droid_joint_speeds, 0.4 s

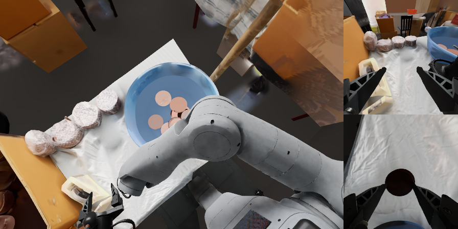R joints -170 111 133 -78 74 37 28, 304 142 26, 0 0 -100, 90 43 0, 69. L joints 119 -82 -125 -134 7 48 -55, 354 296 168, 77 -24 -59, -29 -96 1, 82. Camera 268 23 831, 20 -17 -97, -65 -76 0

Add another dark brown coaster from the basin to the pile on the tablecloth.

[0.02, 0.00, 0.01, 0.00, 0.00, 0.00, 0.01, 0.00, 0.00, 0.00, 0.00, 0.00, 0.00, 0.00, 0.00, 0.00]
